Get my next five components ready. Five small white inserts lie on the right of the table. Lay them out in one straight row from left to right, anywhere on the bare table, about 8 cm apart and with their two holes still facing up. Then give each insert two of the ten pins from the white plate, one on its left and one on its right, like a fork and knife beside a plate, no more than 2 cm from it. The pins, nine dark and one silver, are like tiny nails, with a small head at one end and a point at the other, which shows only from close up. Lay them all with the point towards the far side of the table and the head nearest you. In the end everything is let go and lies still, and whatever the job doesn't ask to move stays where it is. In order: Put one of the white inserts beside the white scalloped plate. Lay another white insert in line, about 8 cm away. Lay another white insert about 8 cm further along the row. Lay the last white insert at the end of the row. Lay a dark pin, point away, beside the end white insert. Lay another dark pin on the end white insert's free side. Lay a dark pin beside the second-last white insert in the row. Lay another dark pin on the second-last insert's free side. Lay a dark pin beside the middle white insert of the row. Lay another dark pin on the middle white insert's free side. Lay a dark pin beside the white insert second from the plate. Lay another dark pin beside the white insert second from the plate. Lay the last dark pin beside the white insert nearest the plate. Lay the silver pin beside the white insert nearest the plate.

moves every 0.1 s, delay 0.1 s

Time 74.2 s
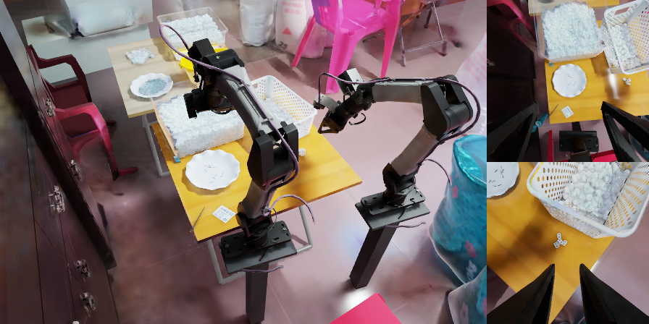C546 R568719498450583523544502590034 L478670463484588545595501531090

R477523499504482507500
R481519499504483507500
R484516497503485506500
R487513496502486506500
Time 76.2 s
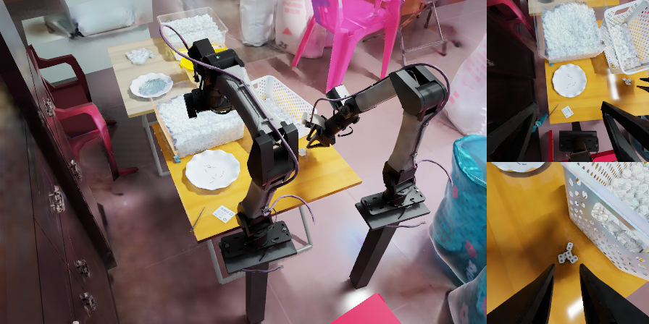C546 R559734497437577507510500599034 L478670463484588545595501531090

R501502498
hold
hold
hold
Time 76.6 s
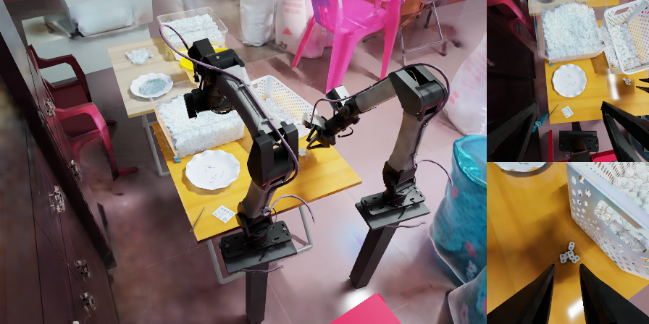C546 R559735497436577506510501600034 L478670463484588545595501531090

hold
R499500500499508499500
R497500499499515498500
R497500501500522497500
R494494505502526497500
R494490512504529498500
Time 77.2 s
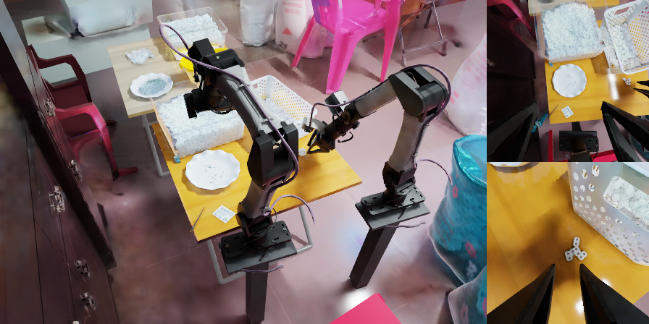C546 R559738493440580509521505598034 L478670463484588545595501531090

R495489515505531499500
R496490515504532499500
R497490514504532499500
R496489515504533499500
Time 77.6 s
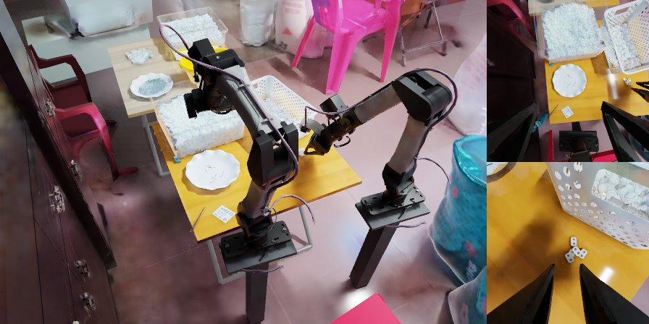C546 R558738493447582522544504590034 L478670463484588545595501531090

R497489514505533499500
R498489514505533499500
R498489514505534500500
R498488515505534500500
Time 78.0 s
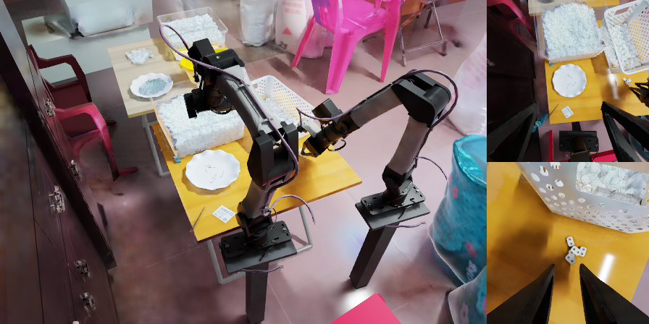C546 R557739492458584533565502576034 L478670463484588545595501531090

R497489515504534500500
R497490515504534500500
R499492513504534499500
R501493511503533499500
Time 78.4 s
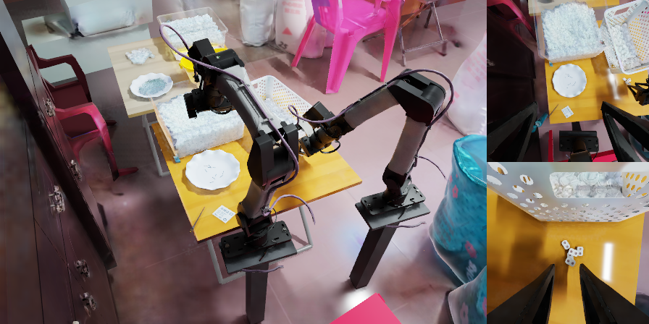C546 R555739493470585543583501555034 L478670463484588545595501531090

R502493511503533499500
R503493511504533499500
R504494509504533499500
R504493508504525499500
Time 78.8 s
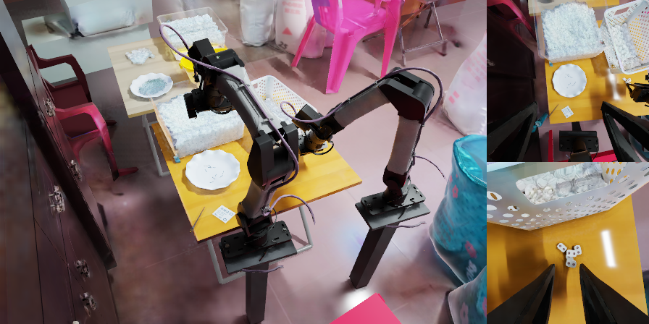C546 R554739494484587547595501530034 L478670463484588545595501531090

R505492508505517499500
R505491508506510499500
R503490508506506498500
R500490508506505499500
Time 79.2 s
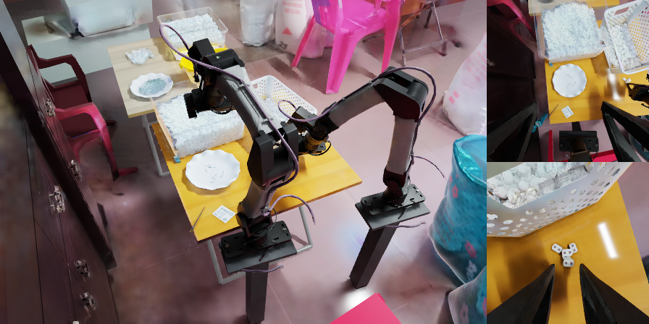C546 R555740494491587548599501516034 L478670463484588545595501531090

R499490508506504499500
R499491507506503499500
R500494505505502499500
R501497503503501499500
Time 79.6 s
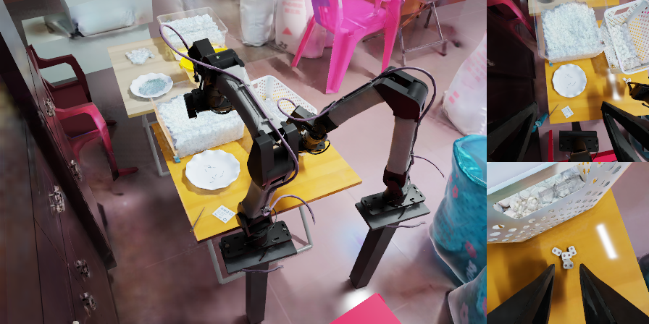C546 R555738495493585551599500513034 L478670463484588545595501531090

R500498502
hold
hold
hold
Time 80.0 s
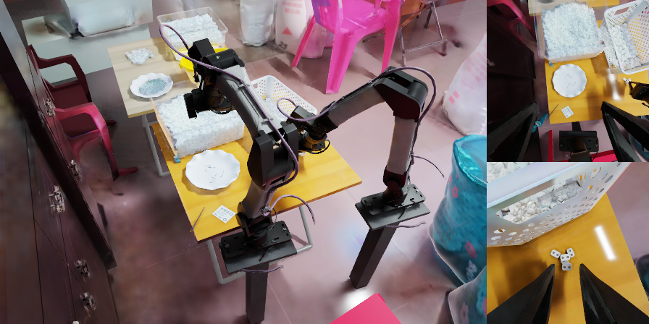C546 R556738496495584553599499512034 L478670463484588545595501531090

hold
R502505500499500499500
R504509501499501499500
R504510501
R504511502
R503511502499502500500
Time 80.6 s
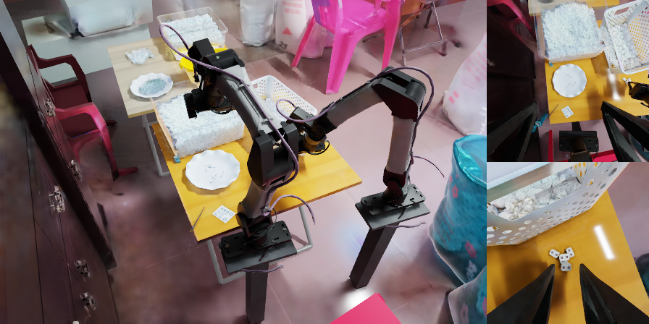C546 R556739496496585553599497512034 L478670463484588545595501531090

R504511501
R504512500
R503511501
R501510502501501501500
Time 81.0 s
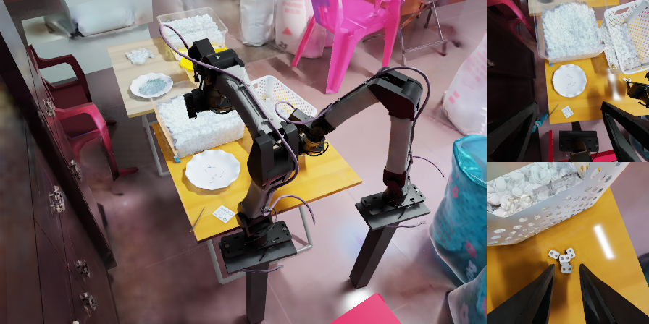C546 R555741496496585553599497512034 L478670463484588545595501531090

R501509502501501502500
R502508501
R504506501
R505506500
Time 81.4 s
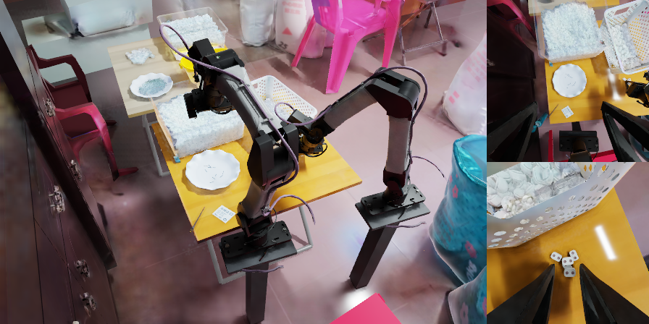C546 R554742497495584553599499512034 L478670463484588545595501531090

R506506500
R507506499
R506506499
R503503500
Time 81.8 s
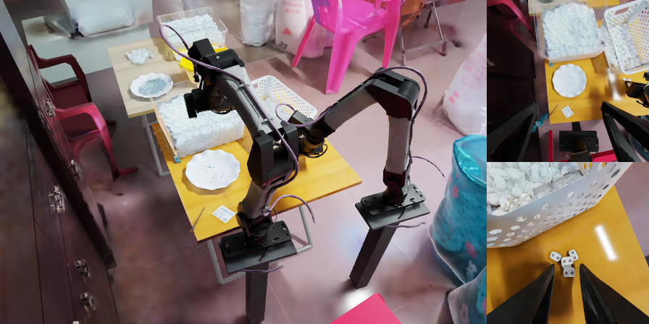C546 R555743496495584553599499511034 L478670463484588545595501531090

R501501501
hold
hold
hold
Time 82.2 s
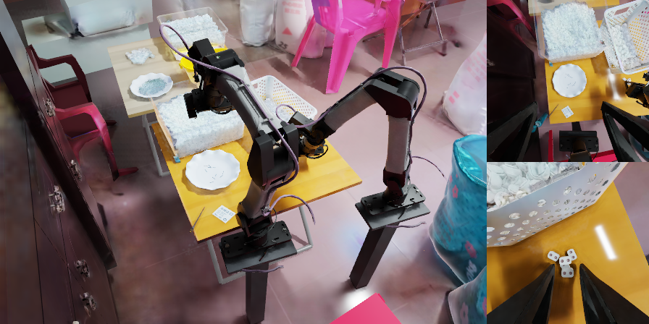C546 R555744496495584553599499511034 L478670463484588545595501531090

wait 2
R500500500500500500495
R501500500500500500495
R501500500500500500495
R501500500500500500495
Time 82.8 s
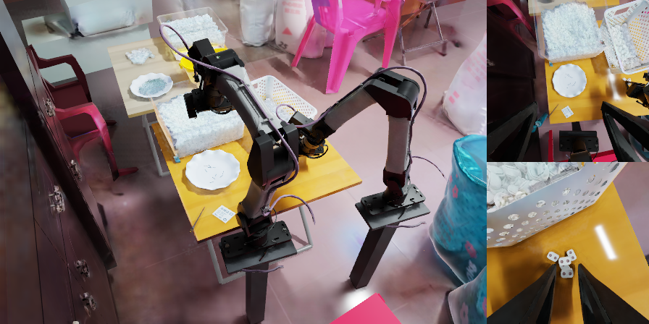C546 R556744496495584553599499511029 L478670463484588545595501531090

R496492502501500502495
R492485503502500504495
R488477504502500506495
R484469504503499508495
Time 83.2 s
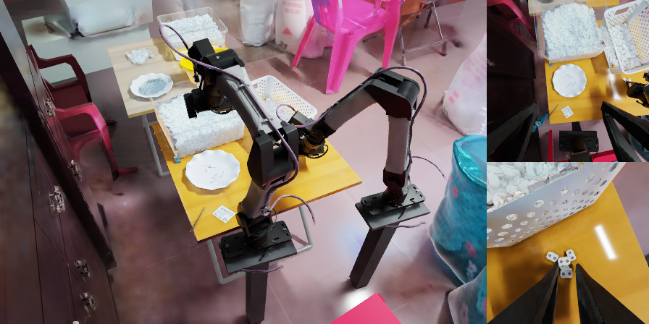C546 R556744497495584553599499510023 L478670463484588545595501531090

R487471503502499506495
R492478501501499503495
R498487498499499500495
R502492496498499498495
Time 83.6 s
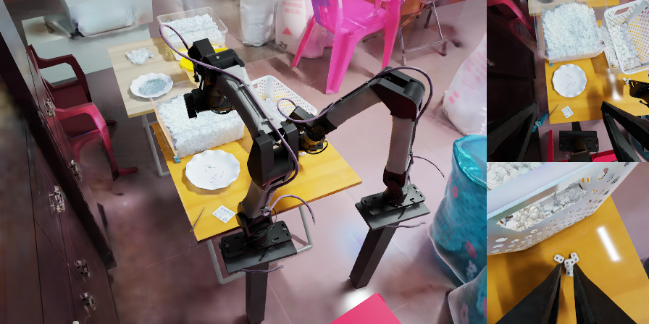C546 R554739497493583555599502510016 L478670463484588545595501531090

R502492497499499498495
R502491499499500498495
R500490500500500500495
R498489501500500501495
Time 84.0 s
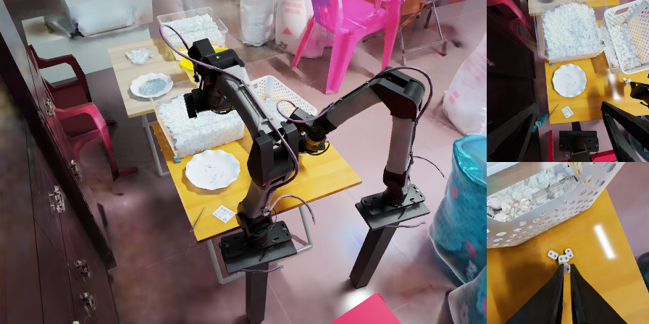C546 R556740496497585553599498510007 L478670463484588545595501531090

R496488502501500502495
R495488503
R495488503
R494488503
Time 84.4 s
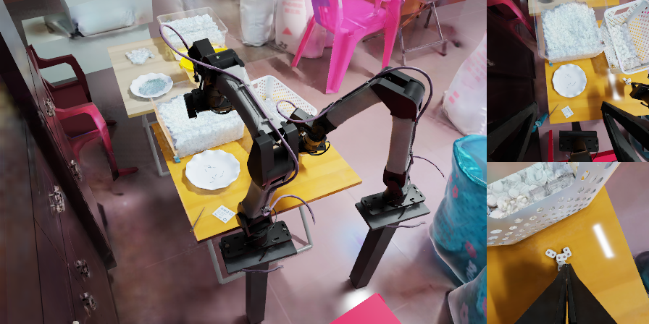C546 R557740496497585552599497510000 L478670463484588545595501531090

R495489503501500502508
R496492502
R499497500
hold
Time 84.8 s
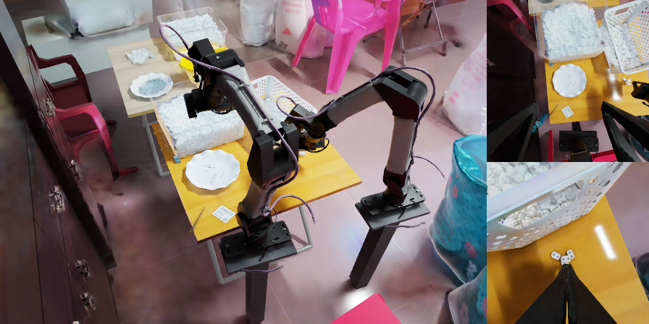C546 R555737497496585553599499510000 L478670463484588545595501531090

hold
hold
hold
R499501498500499500531
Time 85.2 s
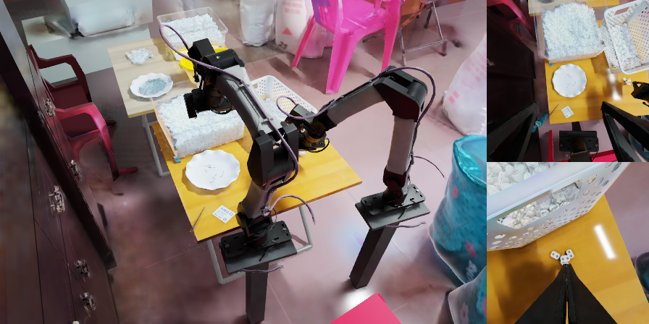C546 R556737497496585553599498510000 L478670463484588545595501531090

R498502496500498500531
R498502496500498500517
R498502497
R499502498
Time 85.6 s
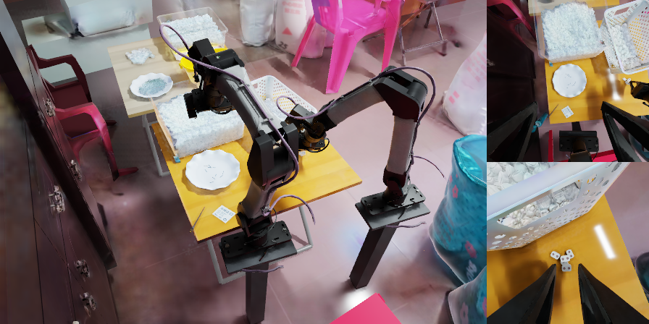C546 R556737497496585553599498510030 L478670463484588545595501531090

R499502498
R499502498
R499502498
R499502498
R499502498
R500502498
R500502498
R499501498
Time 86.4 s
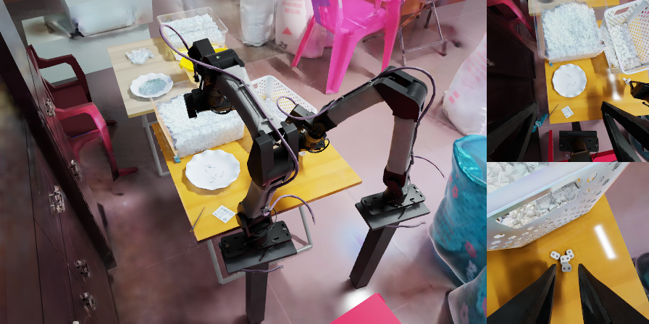C546 R556737496496585553599499510030 L478670463484588545595501531090

R499500498
hold
hold
hold
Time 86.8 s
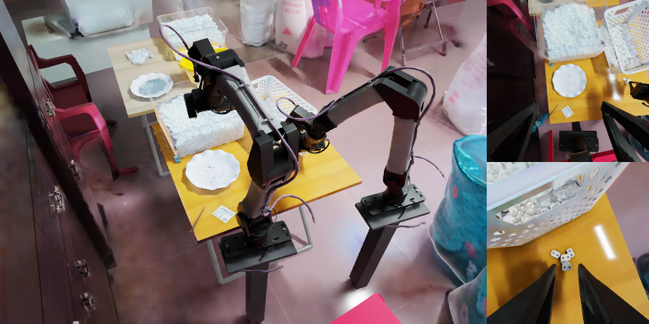C546 R556737496495585553599498511030 L478670463484588545595501531090

hold
R501502500
R501505499
R503510498499499499500
R503513498
R502512498
R501514499
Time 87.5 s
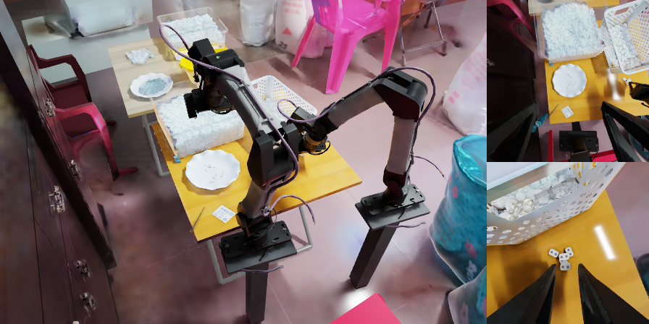C546 R556739496495584553599498512030 L478670463484588545595501531090

R500515499
R501516499
R501517499498500497500
R501517499
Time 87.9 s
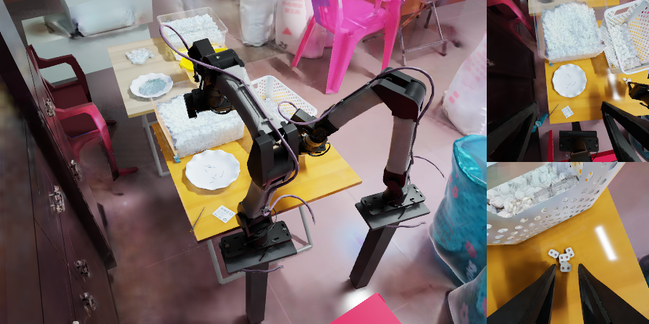C546 R556740496494584554599499512030 L478670463484588545595501531090

R499516500499500499500
R497513501
R498511500
R499510499
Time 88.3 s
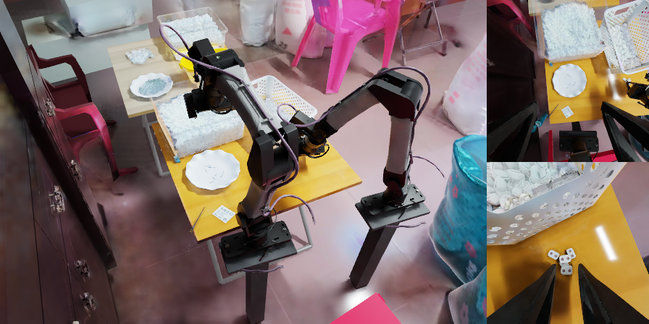C546 R556742496494584554599499512030 L478670463484588545595501531090

R500510499
R501510499
R502510499
R502510498
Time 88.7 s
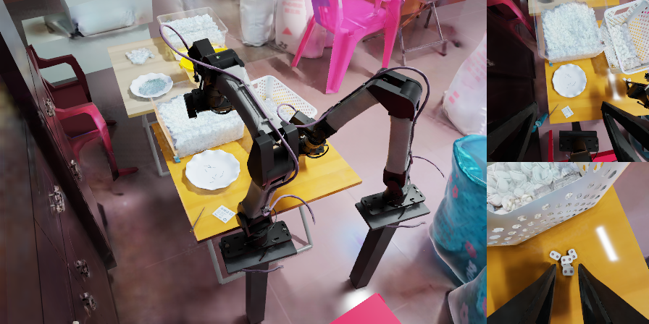C546 R555743496493584554599500512030 L478670463484588545595501531090

R502508499
R501504499
hold
hold
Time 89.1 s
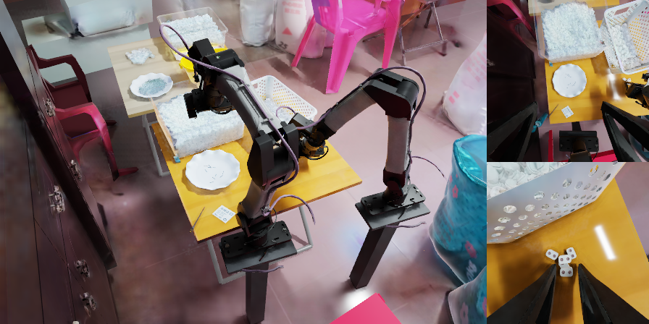C546 R556745496495585553599498512030 L478670463484588545595501531090

hold
R499500500500500501495
R499500500500500501495
R500500500500500501495
R501500500500500500495
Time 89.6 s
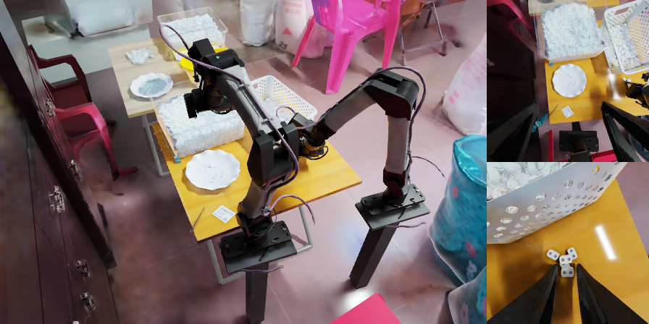C546 R555745496495584553599499512026 L478670463484588545595501531090

R501501500500500500495
R502501500500500500495
R502501500500500500495
R501500500500500500495
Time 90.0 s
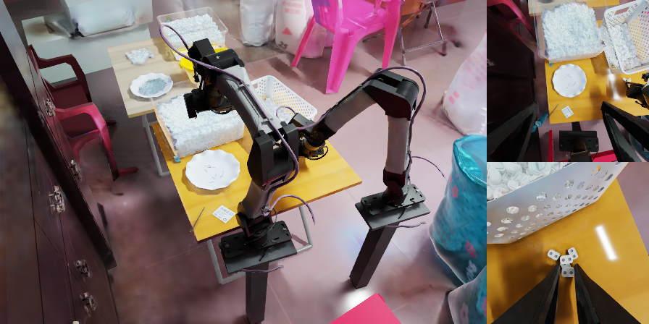C546 R555745496494584553599499512019 L478670463484588545595501531090

R500499501500500500495
R500499501500500500495
R500499501500500500495
R500499501500500500495
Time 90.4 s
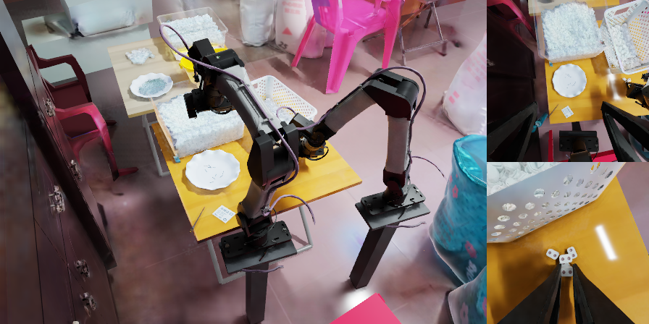C546 R556745495494585553599499512015 L478670463484588545595501531090

R499499500500500500495
R499499500500500500508
hold
R496491503501500502500
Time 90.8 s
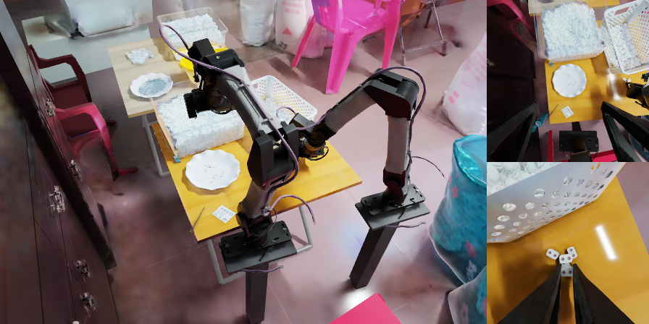C546 R556745495494585553599499512015 L478670463484588545595501531090

R491484504502500504500
R488476505503500506500
R485468506504500508500
R491473505503501505500
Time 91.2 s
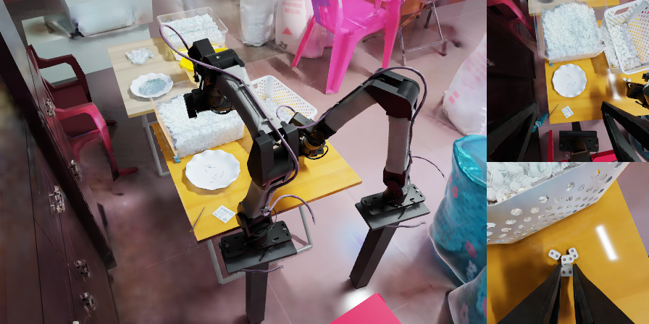C546 R555743496493584554599500512015 L478670463484588545595501531090

R498482502501501502500
R503492499499501498500
R507495498498501497500
R506495499499501497500
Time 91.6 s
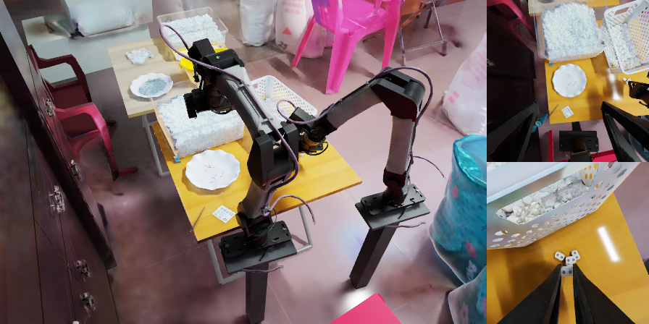C546 R554739496492584554599501512015 L478670463484588545595501531090

R506494500499501498500
R503493501
R501492502
R499491503
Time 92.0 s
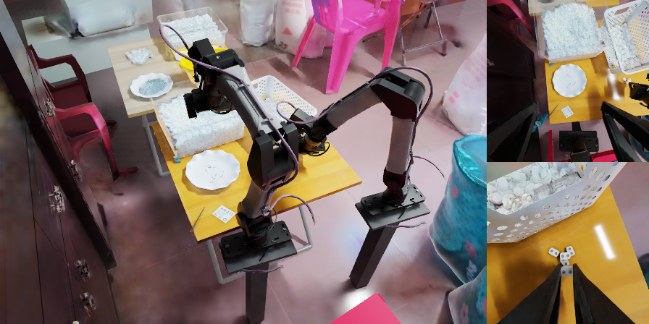C546 R556740495495585552599498512015 L478670463484588545595501531090

R498491503
R498492503
R498494503
R499497502
